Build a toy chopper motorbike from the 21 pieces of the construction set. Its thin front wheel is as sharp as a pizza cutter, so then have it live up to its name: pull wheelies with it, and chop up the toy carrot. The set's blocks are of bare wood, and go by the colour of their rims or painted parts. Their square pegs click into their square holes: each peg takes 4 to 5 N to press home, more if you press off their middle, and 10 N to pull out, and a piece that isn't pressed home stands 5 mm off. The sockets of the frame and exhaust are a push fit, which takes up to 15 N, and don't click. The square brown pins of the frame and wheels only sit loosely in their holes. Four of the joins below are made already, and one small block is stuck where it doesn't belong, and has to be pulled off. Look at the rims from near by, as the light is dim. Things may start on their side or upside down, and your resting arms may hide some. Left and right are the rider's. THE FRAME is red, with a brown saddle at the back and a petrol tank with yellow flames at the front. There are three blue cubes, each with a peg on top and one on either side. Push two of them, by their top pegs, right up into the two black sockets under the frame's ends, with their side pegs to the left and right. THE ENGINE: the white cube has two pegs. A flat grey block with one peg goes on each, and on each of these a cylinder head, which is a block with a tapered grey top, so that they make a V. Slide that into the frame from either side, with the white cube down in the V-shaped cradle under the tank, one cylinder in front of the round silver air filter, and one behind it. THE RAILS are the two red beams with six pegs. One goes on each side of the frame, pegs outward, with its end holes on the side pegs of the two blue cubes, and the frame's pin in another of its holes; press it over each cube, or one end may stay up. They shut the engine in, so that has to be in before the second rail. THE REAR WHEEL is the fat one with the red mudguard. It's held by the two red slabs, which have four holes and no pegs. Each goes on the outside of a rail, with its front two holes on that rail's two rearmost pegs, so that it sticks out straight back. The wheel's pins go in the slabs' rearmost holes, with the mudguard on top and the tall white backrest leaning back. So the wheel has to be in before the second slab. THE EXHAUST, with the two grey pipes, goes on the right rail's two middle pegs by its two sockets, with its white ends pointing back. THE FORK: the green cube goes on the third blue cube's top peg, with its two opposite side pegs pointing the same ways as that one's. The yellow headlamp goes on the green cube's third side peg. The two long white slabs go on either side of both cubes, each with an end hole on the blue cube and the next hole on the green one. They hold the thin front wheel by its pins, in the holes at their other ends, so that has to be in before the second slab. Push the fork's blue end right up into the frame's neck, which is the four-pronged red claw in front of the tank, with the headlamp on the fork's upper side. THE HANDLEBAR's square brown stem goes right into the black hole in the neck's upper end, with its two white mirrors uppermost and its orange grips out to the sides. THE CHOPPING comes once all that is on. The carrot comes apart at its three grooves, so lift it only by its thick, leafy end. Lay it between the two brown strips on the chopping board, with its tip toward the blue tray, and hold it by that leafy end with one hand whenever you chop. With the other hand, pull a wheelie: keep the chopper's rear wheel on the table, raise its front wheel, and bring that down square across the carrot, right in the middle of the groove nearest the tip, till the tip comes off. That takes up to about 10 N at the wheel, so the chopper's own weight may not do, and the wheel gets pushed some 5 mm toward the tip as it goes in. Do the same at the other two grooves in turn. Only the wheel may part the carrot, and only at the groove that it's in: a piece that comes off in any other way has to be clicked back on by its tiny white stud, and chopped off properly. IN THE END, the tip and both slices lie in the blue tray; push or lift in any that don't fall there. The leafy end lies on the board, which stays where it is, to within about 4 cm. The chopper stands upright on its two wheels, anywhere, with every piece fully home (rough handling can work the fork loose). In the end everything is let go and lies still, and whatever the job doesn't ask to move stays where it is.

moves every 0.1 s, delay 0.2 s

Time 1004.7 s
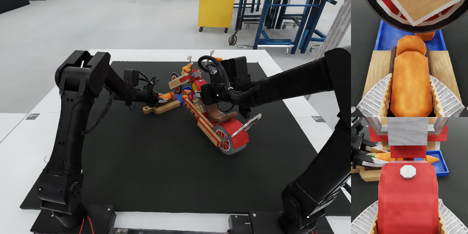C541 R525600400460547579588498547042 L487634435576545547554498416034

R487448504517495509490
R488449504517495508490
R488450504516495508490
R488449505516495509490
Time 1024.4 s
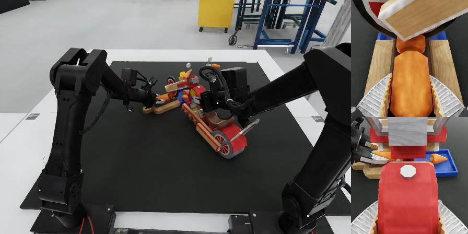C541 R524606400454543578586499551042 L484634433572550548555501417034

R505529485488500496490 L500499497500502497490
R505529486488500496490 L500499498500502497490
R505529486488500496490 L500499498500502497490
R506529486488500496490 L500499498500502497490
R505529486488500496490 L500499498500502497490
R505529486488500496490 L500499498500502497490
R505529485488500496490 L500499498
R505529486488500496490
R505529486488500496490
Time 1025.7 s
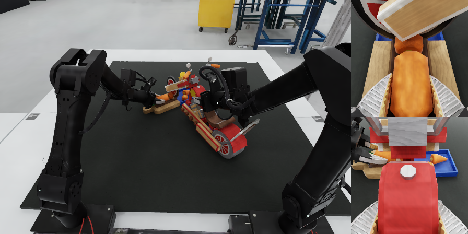C541 R524606400454543578586499551042 L484634433574548547553500415034

R505529485488500496490 L500502498
R506529486488500496490 L500502498
R506529486488500496490 L500503498
R506529486488500497490 L500503498
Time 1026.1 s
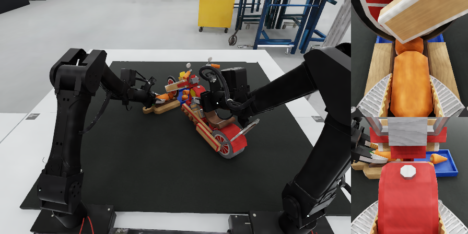C541 R524606400454543578586499551042 L484633433574547547553500415034

R506529486487499497490 L500502499
R508528487486499499490 L500502500
R509528489485499501490 L500502500500500500490
R510528490484499502490 L500502500500500500514
R511528490484499503490 L500501500500500500511
R510528491483499503490 L500501500500500500509
R510528491483499504490
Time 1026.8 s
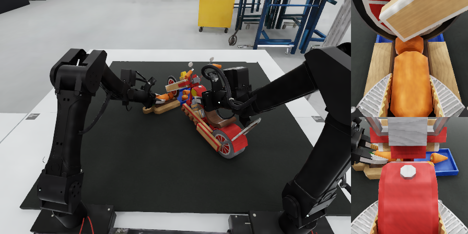C541 R525606400453543577586503552042 L484633433575547547553500415040

R509528492483499504490
R509528492483499504490 L500502500
R508528491484499503490 L500502499499500500460
R507529491484499503490 L500502499499500500460
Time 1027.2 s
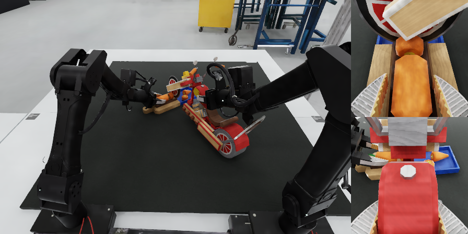C541 R527606401449544574585510552042 L484633433575547547553501415044

R505528490485499501490 L500502500499500500469
R504528489486499500490 L500502500499500500469
R503528488487499499490 L500502500499500500469
R503528488487499499490
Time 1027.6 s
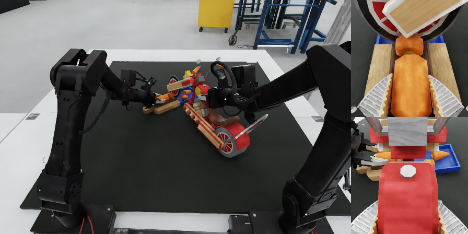C541 R528606402448544573584514552042 L484633433575547547553501415033

R503528488487499499490
R503528488487499499490
R503528488487499499490
R503528488487499499490
R503528488487499499490
R503528488487499499490
R503528488487499499490
R503528488487499499490
R503528488487499499490
R503528488487499499490
R503528488487499499490
R503528488487499499490
R503528488487499499490
R503528488487499499490
R503528488487499499490
R503528488487499499490
R503528488487499499490
R503528488487499499490
R503528488487499499490
R503528488487499499490
R503528488487499499490
R503528488487499499490
R503528488487499499490
R503528488487499499490
R503528488487499499490
R503528488487499499490
R503528488487499499490
R503528489487499500490 L500497501501500500490
R504528489486499500490 L502493503502501499490
R506529491485499502490 L502491504503501499490
R507529492484499503490 L503490505503501499490
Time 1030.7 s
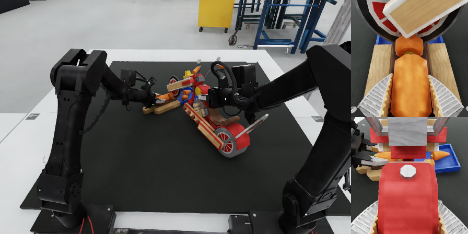C541 R528606402447543573584515552042 L485633434575546547553500415033

R508529493483498504490 L504490505504501499490
R507529493483498504490 L504489506504501499490
R507530493483498504490 L505490506504501500490
R506530492484498504490 L505491507504500500490
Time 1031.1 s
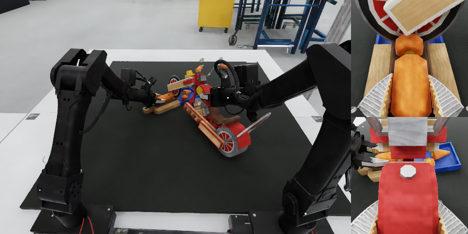C541 R530607403445543571583522551042 L485633434575547546553499415033

R505530492484498503490 L505493507504500500490
R504529491485498502490 L504494507504500500490
R502529490486498501490 L503496506503500500490
R501529488487499500490 L502498504
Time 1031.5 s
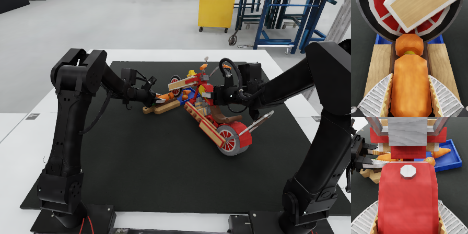C541 R532607405442543569581528551042 L485633434575547546553499415033

R500529488487499499490 L501499503502500500490
R500529488488499499490 L501500503
R500529488488499499490 L501500503
R501529488487499499490 L502500503
R501529488488499499490 L502500503
R500529488488499499490 L502499502
R500529488488499499490 L502499503
R500529488488499499490 L501499503
R500529488488499499490 L501500503
R500529488487499499490 L501500503
R500529488487499499490 L502500502
R500529488488499499490 L502499502
R500529488488499499490 L502500502
R500529488488499499490 L501500503
R500529488488499499490 L501500503
R500529488488499499490 L502499502
R500529488488499499490 L502499502
R501529488488499499490 L502500502
R501529488488499499490 L501499503
R500529488487499499490 L501500503
R500529488488499499490 L501499503
R500529488488499499490 L502500502
R500529488488499499490 L502499502
R500529488488499499490 L502499502
R500529488488499499490 L501499503
R501529488488499499490 L501500502
R501529488488499499490 L502500502
R500529488487499499490 L502496503
R500529488487499499490 L502493504503499499490
R500529488488499499490 L501492505503498499490
R500529488488499499490 L501491506504498499490
R500529488488499499490 L500492506504497499490
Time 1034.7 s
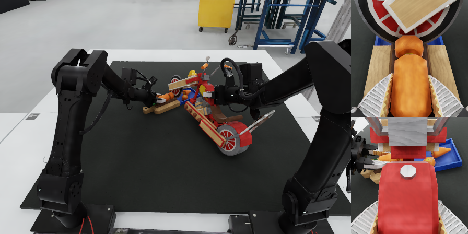C541 R532607405441543569581529551042 L485633434575547545553498415033

R500529488488499499490 L500492506504496500490
R500529488488499498490 L500494505504496500490
R500529488488499499490 L499496505504496501490
R501529488488499499490 L498498504504496501490
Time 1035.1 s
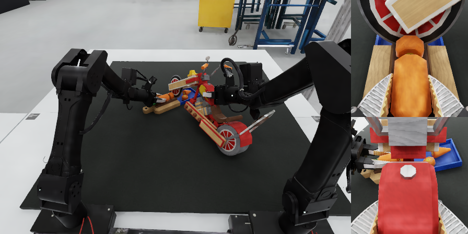C541 R532607405441543569581529551042 L485633434575547546554496416033

R501529488488499499490 L497499503503496502490
R500529488488499499490 L497499503503496502490
R500529488488499499490 L497500503503497502490
R500529488488499499490 L497500503503497502490
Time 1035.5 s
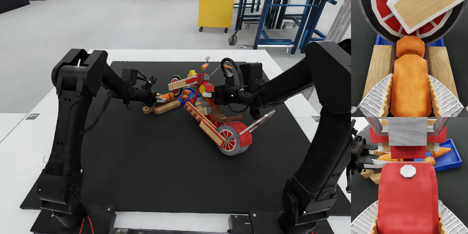C541 R532607405441543569581529551042 L485633434575547546554495416033

R500529488488499498490 L497500503504497502490
R500529488488499499490 L497500503504497502490
R500529488488499499490 L497500503504497502490
R501529488488499499490 L497500503504497502490
R501529488488499498490 L497500503503497502490
R500529488487499499490 L497500503504497502490
R500529488488499499490 L497500503503497502490
R500529488488499499490 L497500503503497502490
R500529488488499498490 L497500503503497502490
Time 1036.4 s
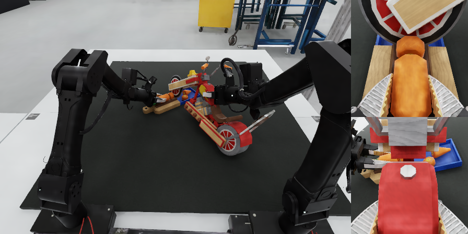C541 R532607405441543569581529551042 L485633434575547546554496416033

R500529488488499499490 L497500503502497502490
R501529488488499499490 L498497504503498502490
R501529488488499499490 L499495505503499502490
R500529488488499498490 L499494505503499503490
R500529488488499499490 L500494505503499504490
R500529488488499499490 L500494505503499505490
R501529488488499498490 L501494505503499505490
R500529488488499498490 L502493506504499505490
R501529488488499499490 L503492506504499504490
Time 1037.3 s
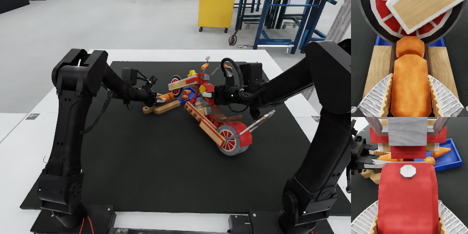C541 R532607405442543569581529551042 L486633434575548546554497416033

R501529488488499499490 L504491506504499503490
R501529488488499499490 L505490506504500503490
R500529488488499499490 L506489506504500502490
R500529488488499498490 L508488507505501502490
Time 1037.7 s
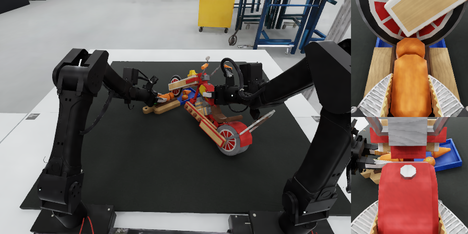C541 R532607405442543569581529551042 L486633435574548547554498416033

R500529488488499498490 L509486507506501501490
R500529488488499499490 L511485507506501501490
R501529488488499499490 L511484508507501501490
R501529488488499498490 L512484508507501501490
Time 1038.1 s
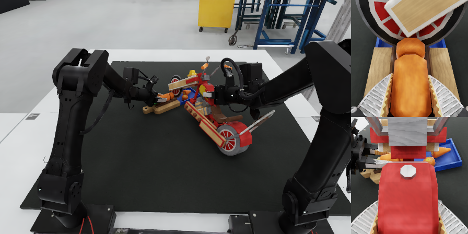C541 R532607405442543569581529551042 L486633435574549547554498416033

R500529488488499498490 L510484507507502500490
R500529488488499498490 L509484507507502500490
R501529488488499498490 L509484506507502500490
R501529488488499498490 L510484506507502500490
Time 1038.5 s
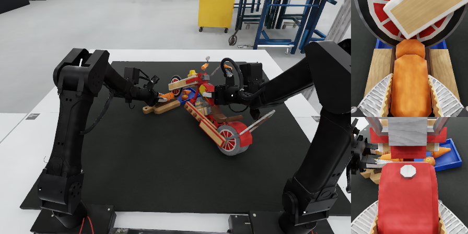C541 R532607405442543569581529551042 L487633435573549547555499416033

R501529488488499498490 L510484506507502500490
R501529488488499498490 L510484507507502500490
R501529488488499498490 L510484506507502500490
R501529488488499498490 L510484506507502500490
R501529488488499498490 L510484506507502500490
R501529488488499498490 L509484507507502500490
R501528488488499498490 L509484507507502500490
R500529488488499498490 L511483506507502499490
R500528488488499498490 L512482506508503498490
R501529488488499498490 L513481506508503497490
R501529488488499498490 L514480505509504497490
R501529488488499498490 L516479505510504496490
R501528488488499498490 L517478505510505495490
R501529488488499498490 L518477505511505495490
R501528488488499498490 L518476505511505494490
R501528488488499498490 L518476505511505494490
R501529488488498498490 L517476504511505494490
R500529488488498498490 L517476504510505494490
R500528487488498498490 L516476504510505495490
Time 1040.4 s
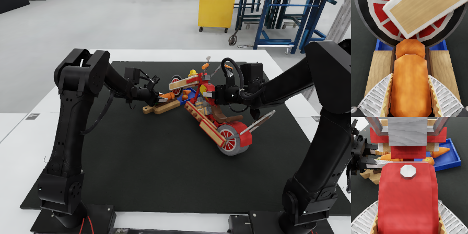C541 R533607405442543569581530550042 L487633435573548548555500416033

R499528487488498498490 L516476503510505495490
R500528487488498498490 L516476503510505495490
R500528487488498498490 L516476503510505495490
R500528488488498498490 L516476503510505495490
R499528487488498498490 L516476503510505495490
R499528487488498498490 L515476503510505495490
R499528487488498498490 L514478503509505495490
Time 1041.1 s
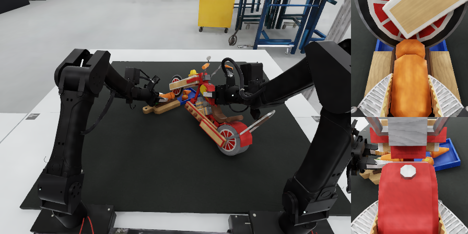C541 R533607405442543569582530550042 L488633436573548548555500416033

R497527486489497498490 L510481502507504496490
R494523486491495499490 L507481502506504496490
R493523486491495499490 L506482502506504496490
R493523486491494499490 L506483501505504496490
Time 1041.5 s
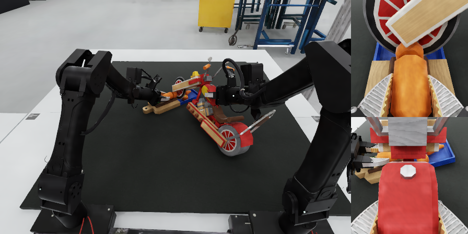C541 R535608405444545570583531546042 L490632436574546549554503416032

R493523486491494499490 L506483501505504496490
R493523486491494499490 L506483501506504496490
R493523486491494499490 L506483501506504496490
R493523486491494499490 L506483501506504496490
R493523486491494499490 L506483501506504496490
R493523486491494499490 L506483501506504496490
R493523485491494499490 L506483501505504496490
R493523485491494499490 L506484501505504496490
R491523485491493498490 L504487501504503497490
R490523484491492498490 L502491500
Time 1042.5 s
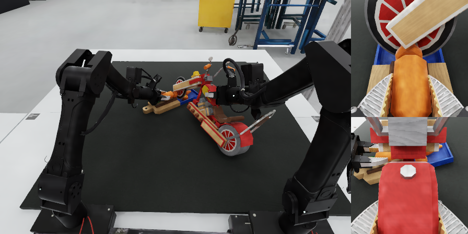C541 R535608406445545571584531545042 L491630436576543549553504415032

R489522483491492499490 L501495500
R489523483491492499490 L497501500497499501490
R489523483491492499490 L490505501495496502490
R489522483491491499490 L487506503495495503490
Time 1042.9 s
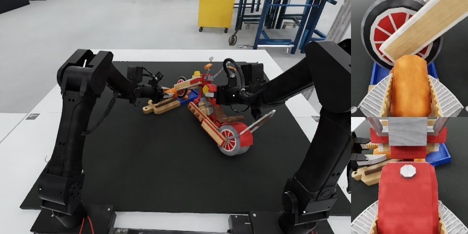C541 R536609406446545571584531544042 L495626436580536547548508412032

R489522483491491499490 L486507503494495503490
R489523483491492499490 L486507503494495503490
R489522483491491499490 L486507502494495503490
R489522483491491499490 L481507499493495504490
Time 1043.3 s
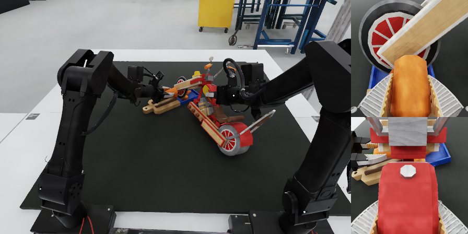C541 R536609406446545571584531544042 L495626436581536547548508412032

R489522483491492499490 L475507496492494505490
R489522483491492499490 L470507493490494505490
R489522483491492499490 L468507490489494506490
R489522483491492499490 L467504491490493506490
R489522483491491499490 L466503492491493506490
R489523483491491499490 L468505492491494506490
R489523483491492499490 L469507492490494506490
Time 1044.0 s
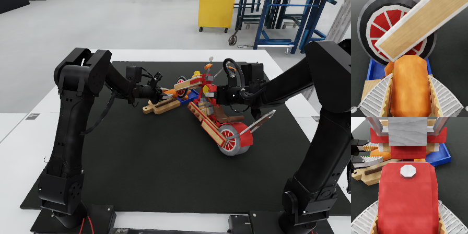C541 R536609406446545571584531544042 L492626433580538547549506413032

R489522483491492499490 L469508492490494506490
R489523483491492499490 L469507491490494506490
R489522483491492499490 L471507492491495506490
R489523483491492499490 L474506493491495506490
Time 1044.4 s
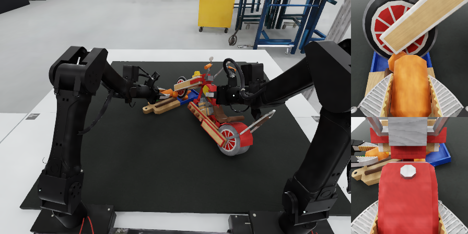C541 R536609406446545571584531544042 L490626433579540547550505413032

R489523483491492499490 L477507494492495505490
R489522483491492499490 L478507494492495505490
R489522483491492499490 L478506495492495505490
R489523483491491499490 L478506495492495505490
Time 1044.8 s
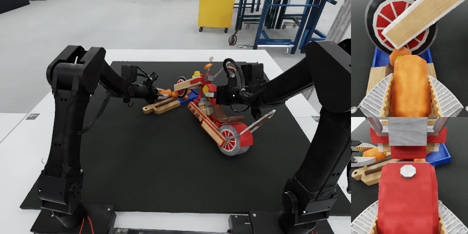C541 R536609406446545571584531544042 L488626432578541547550504413032

R489523483491492499490 L478506495493495505490
R489522483491492499490 L479505495493495505490
R489522483491492499490 L479505496493495505490
R489522483491492499490 L479505496493495505490
